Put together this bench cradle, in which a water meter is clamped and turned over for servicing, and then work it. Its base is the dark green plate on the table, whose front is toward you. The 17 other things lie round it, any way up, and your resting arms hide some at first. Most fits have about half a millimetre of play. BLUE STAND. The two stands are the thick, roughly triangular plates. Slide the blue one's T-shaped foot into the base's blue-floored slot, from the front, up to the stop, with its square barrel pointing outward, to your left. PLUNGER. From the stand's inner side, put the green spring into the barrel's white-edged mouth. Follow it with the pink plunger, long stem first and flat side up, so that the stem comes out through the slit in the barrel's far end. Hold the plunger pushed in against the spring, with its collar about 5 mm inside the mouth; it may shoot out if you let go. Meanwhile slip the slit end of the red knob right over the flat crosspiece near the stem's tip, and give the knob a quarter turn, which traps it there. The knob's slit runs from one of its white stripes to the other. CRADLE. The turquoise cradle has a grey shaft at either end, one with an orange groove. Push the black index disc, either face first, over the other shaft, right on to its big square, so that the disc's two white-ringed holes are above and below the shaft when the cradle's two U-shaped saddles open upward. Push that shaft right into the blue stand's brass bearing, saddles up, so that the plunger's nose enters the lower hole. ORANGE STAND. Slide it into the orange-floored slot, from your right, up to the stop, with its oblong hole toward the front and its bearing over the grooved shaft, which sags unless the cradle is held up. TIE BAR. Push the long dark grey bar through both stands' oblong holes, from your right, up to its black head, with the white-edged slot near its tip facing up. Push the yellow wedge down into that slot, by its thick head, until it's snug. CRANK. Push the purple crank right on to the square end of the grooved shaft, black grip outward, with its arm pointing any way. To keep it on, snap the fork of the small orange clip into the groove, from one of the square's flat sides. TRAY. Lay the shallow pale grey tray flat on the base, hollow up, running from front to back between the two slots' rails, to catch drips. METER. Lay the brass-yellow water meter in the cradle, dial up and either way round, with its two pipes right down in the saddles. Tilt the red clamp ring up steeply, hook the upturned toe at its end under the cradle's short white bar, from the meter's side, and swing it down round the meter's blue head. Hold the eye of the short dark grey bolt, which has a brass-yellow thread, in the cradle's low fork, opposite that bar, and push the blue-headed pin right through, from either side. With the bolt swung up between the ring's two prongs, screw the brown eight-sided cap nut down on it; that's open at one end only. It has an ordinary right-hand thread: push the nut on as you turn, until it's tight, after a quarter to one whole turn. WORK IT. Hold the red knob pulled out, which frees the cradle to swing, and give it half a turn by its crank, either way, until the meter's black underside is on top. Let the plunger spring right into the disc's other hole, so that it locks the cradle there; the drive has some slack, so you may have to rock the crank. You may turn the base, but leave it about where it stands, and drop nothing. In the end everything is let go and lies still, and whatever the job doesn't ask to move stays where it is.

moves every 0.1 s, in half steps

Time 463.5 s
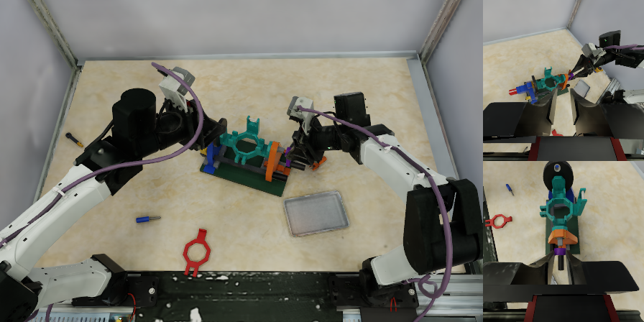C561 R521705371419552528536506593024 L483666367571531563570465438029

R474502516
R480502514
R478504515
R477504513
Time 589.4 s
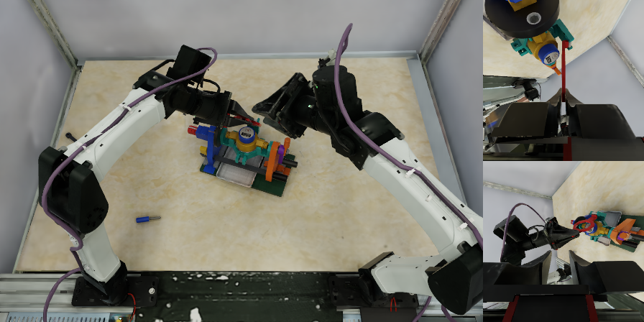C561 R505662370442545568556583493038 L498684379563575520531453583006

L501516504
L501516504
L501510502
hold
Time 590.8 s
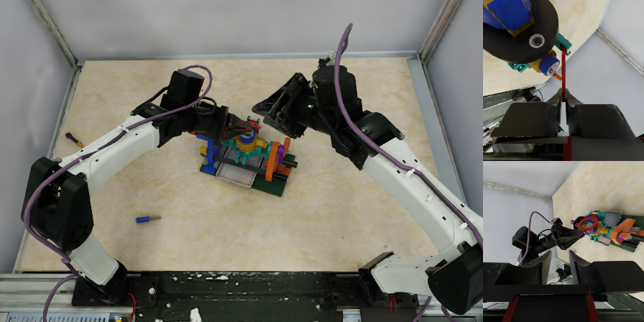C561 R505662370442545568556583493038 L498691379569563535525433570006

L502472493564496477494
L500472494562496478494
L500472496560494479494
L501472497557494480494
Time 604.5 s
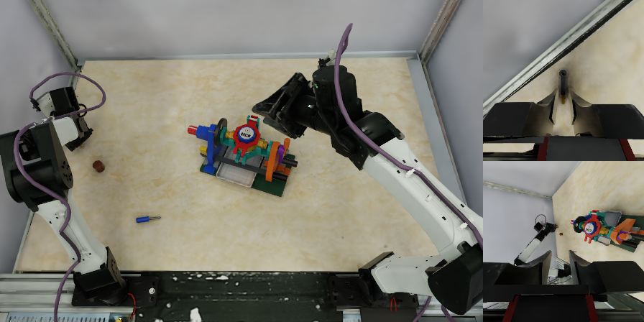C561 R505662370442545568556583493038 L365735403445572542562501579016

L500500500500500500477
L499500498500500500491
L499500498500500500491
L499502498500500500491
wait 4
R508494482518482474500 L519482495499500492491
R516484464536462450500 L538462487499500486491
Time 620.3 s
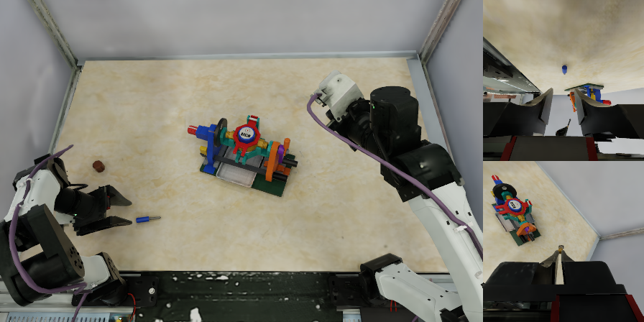C561 R545661365466547581570455555007 L420725336540592505484502599046

L503560531508496505489
L503548531510496505492
L506540526508496503495
L505530519505496502500
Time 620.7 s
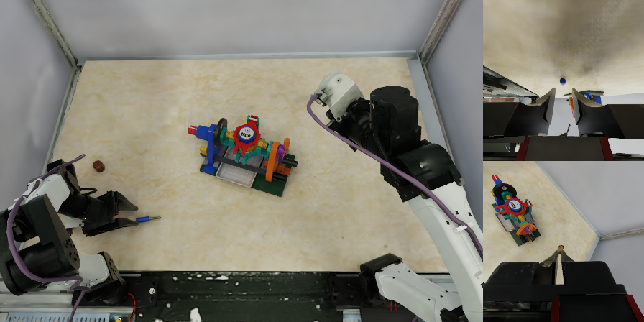C561 R545661365466547581570455555007 L422733338539592506483501599036

L508522514
L508516510503500501500
L508514505
L510512503499502498500
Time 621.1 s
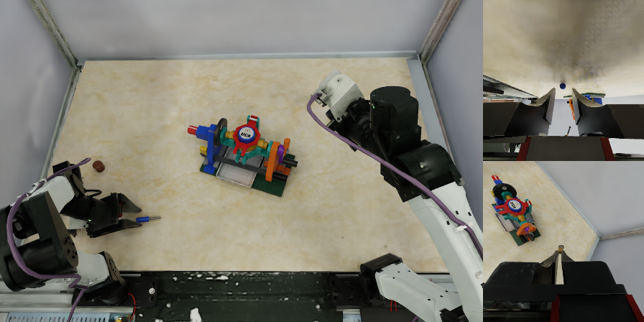C561 R545661365466547581570455555007 L423736338539592506483500599036

L511514500
L510514498497502499500
L509508501
L506504504
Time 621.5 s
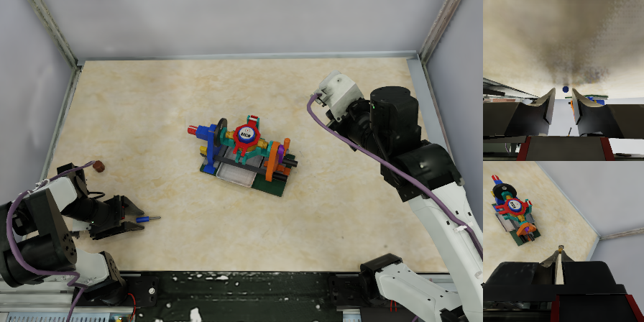C561 R545661365466547581570455555007 L424737337540592504485502599036

L503500507
L503500507
L502500506
L502500506
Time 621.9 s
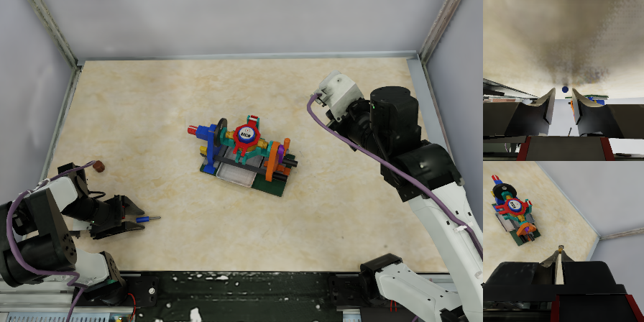C561 R545661365466547581570455555007 L424737337539592504485502599036

L500500506
L500500504
hold
hold
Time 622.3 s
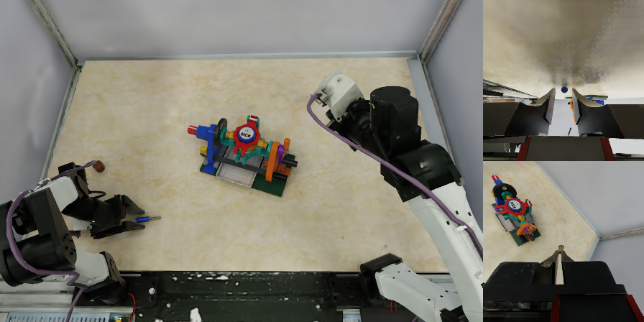C561 R545661365466547581570455555007 L424738337539592504484502599036

hold
L501498502500500500464
L501498502502500499464
L501498502502500499476
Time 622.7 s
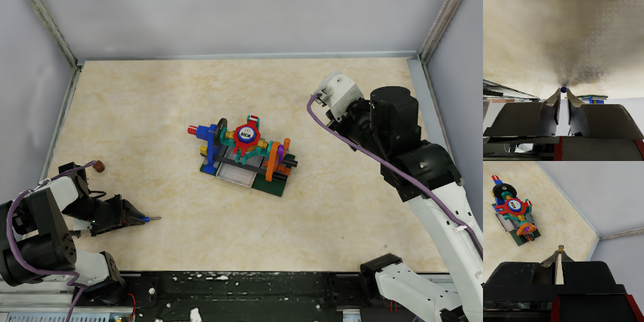C561 R545661365466547581570455555007 L424738337539592504484502599012

L501498502502500499488
L501498502500500500488
L500498500500500500488
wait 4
R479482491490494502494 L506472526513500501490
R459466482479488506494 L511444550527500503490
R405454481473476513494 L537422608564512505490
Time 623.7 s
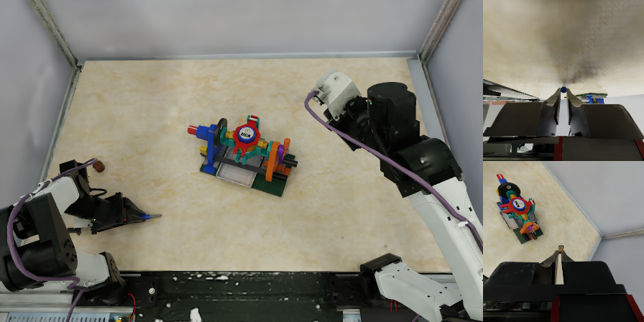C561 R542659364464551578569458559007 L426735340538592509486496599012

R360450481472466522494 L560408659598522505490
R336494476466458524494 L593408674615534498490
R338528468463458521494 L609406677624540493490
R353552469465462520494 L618410650618542484490
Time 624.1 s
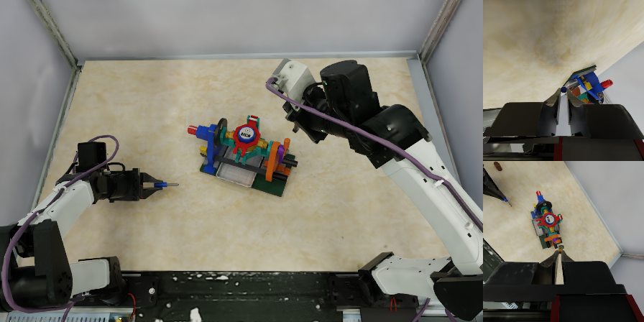C561 R519661363447561559557474578007 L439724361542580543505450587012

R356560472467462519494 L621408629615544481490
R363570478471464520494 L617414607606544476490
R363582484473466519494 L614414589599544474490
R375600486473468515494 L602420570586540473490
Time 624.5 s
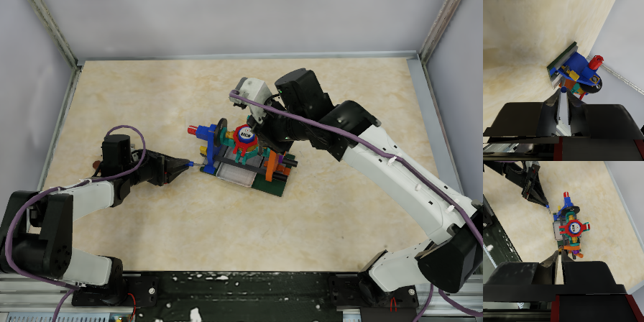C561 R501676360437567538544491589007 L457720374560555558515421559012

R385606491473470513494 L592424555576534475490
R413598502478474511494 L577436539562526478490
R435588510481478507494 L568444532550520481490
R465550526490486508494 L562452517537514486490
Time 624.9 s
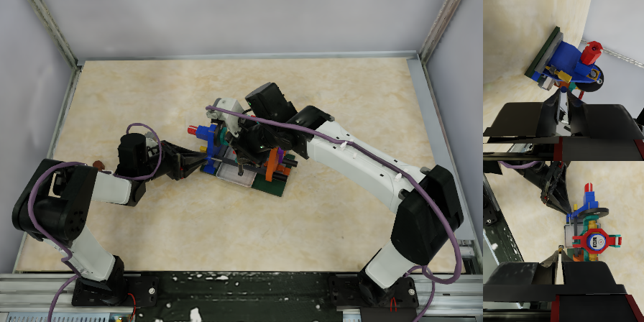C561 R490694360435573521535505593007 L468719377572539558515411543012

R486520542497492508494 L560458507529510491490
R494494534502494510494 L542456509525506492490
R491480527506494510494 L524460517524500495490
R482470514509492512494 L504464526521496494490
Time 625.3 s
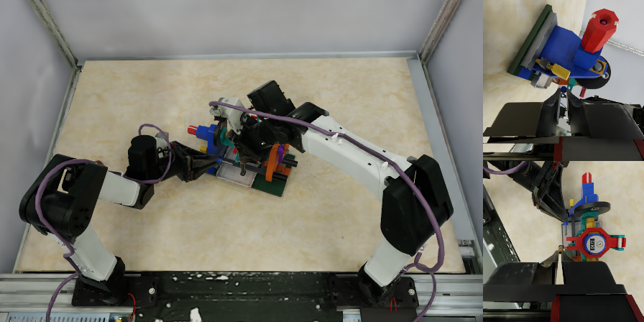C561 R491699364435574519537508593007 L475718375576536555515409538012

R478470509509490512494 L500466528519496495490
R478470509508492510494 L501468525518496495490
R478470509508492510494 L500470523518496495490
R480472510508494510494 L500470522516496496490
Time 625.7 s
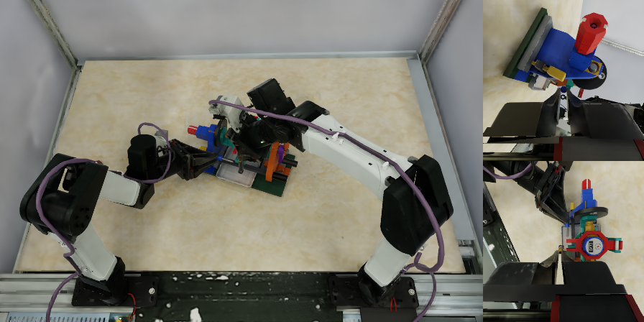C561 R490697364433572519535507594007 L475716376575533557514408536012

R485482506505494507494 L500476517514498497490
R492494501 L500484511508498499490
L498492507
hold
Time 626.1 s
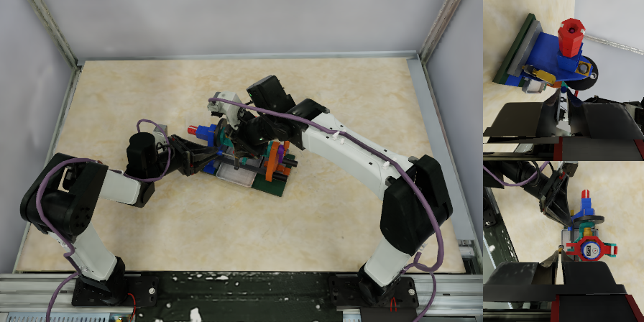C561 R488695365431570519532506594007 L475713378575529559512406531012

R501504497
hold
hold
hold
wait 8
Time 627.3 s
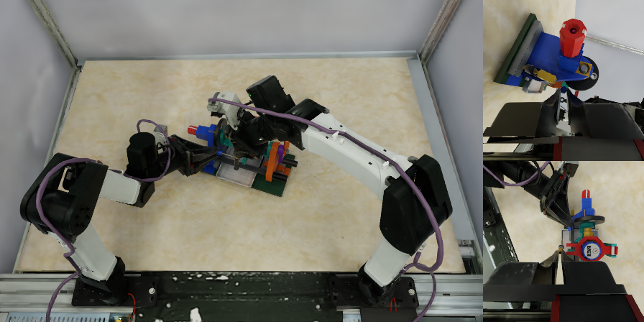C561 R488695365431570519532506595007 L475714378575530559513406532012

hold
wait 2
R503506497491502499494
R505508496482502498494
R504508500480502499494
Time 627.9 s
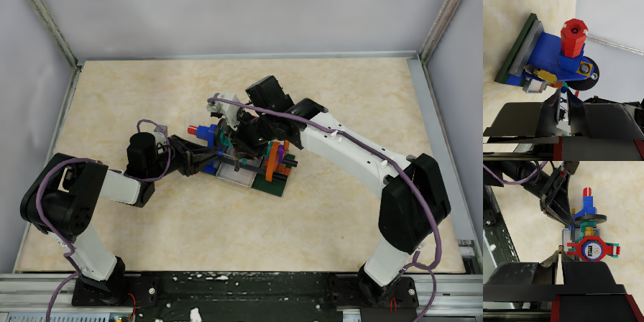C561 R488696365432571517532508594007 L475714378575530559513406532012

R502502506479502502494
R505498509481500505494
R509496512479500508494
R510496513479500508494
